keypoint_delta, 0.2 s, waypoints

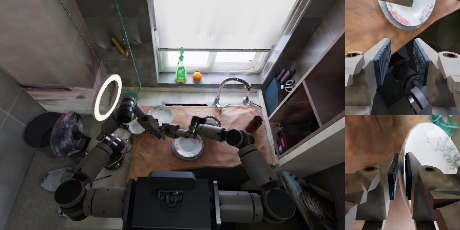R -106 1177 587, -62 62 48, 2 -60 80, 7. L -80 1004 439, 43 88 -19, 82 -47 -33, 25. Camera 1238, -2 87 50, 100 2 0

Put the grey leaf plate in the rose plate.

R500485501500496506500505494 L500500500504498499496502502
